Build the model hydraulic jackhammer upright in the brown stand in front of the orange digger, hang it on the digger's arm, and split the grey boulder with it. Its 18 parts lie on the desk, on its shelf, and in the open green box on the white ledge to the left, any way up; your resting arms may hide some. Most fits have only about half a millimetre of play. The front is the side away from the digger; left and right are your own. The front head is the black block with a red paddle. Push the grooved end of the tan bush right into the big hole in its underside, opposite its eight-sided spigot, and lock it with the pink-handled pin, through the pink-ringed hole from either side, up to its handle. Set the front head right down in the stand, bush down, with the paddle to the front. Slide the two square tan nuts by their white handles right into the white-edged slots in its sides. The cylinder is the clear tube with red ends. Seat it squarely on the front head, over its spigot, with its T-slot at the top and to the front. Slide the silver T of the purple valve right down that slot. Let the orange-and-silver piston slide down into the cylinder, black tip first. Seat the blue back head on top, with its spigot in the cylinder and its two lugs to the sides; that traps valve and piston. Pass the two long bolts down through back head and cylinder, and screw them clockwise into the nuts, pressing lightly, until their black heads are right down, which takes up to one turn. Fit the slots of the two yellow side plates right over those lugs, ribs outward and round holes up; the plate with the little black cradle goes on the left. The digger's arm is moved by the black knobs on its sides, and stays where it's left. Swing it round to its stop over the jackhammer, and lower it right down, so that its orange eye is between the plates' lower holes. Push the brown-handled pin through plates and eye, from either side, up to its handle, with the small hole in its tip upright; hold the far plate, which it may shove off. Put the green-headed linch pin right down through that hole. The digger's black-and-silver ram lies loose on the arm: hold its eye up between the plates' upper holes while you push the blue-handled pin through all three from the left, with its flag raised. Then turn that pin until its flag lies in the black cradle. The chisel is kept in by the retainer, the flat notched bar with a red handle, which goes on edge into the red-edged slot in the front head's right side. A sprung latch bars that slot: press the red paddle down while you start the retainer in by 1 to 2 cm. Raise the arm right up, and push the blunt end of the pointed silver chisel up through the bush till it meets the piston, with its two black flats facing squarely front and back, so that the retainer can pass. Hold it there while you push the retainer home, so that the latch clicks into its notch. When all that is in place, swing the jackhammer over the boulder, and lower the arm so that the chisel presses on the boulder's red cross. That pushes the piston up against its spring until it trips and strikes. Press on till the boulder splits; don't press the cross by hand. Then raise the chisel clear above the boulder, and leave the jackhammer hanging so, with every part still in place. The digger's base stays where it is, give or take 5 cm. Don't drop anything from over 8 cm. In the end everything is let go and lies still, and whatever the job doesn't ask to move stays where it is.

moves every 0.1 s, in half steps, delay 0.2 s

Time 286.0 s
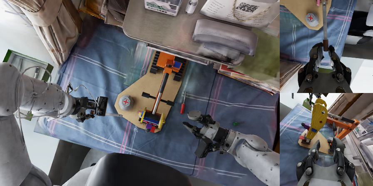C580 R541741266412515545528441576039e616666198 L456756273540591492486498401015e427619271

R491506498487498507500 L535466523504512499490
R485508497482498510500 L542458524502516500490
R483508495480496510500 L553448532502518500490
R489506496487498507500 L535466523502512500490
R479508498482498510500 L540476514504508499490
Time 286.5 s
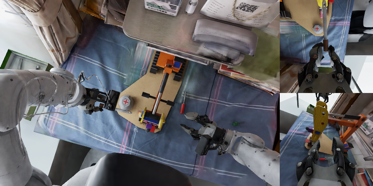C580 R539743264410515540531456585039e615667202 L466745278539591488473498404015e433612265

R467510497474496513500 L544482503502506500490
R473508495482496510500 L535484503
R475508497482498510494 L515494501
R473508499478498513494
R471508498482496512500
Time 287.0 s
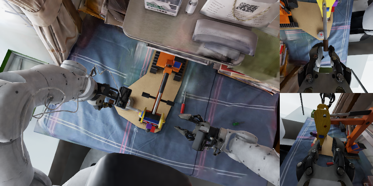C580 R533745264408513536532474591039e614669207 L474740281538591487468500405015e436610262

R484506499491498506500
R485506499491498504494
R485504499489498506494
R484506499489498506500
R485506499489498506500
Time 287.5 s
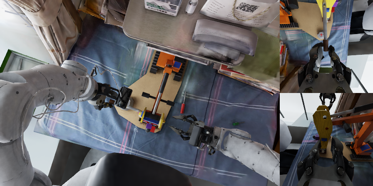C580 R528746263406511532531488594031e612671211 L474740281538591487468500405015e437609262

R485504499489498506500
R485504499489500504500
R490502500495500503500
R496500499
R498500500
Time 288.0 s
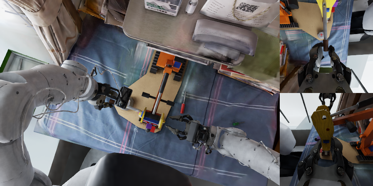C580 R525747263405510530530498595029e610672214 L474740281538592487468500405015e437609262

hold
hold
R493502504 L506498499
R487504505 L512496500500502502490
R483504506 L514498497
R485504505500502498500 L513498495
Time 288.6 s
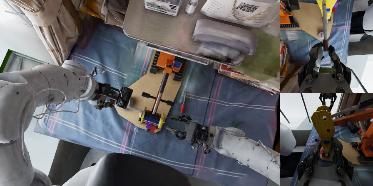C580 R524747263405509530530499595029e610673215 L475740281538592487468500405015e437609262

R491502504 L511500494
R494498499 L511500494
R498498500 L513500493
L513500493
L513502493
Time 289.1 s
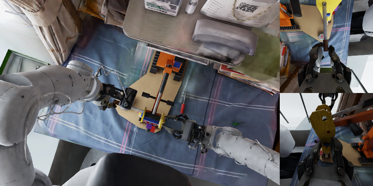C580 R521748264405510531531499595029e609673216 L478740280537592487467500406015e439609261

L513500493
L511500494
L504500497
hold
hold
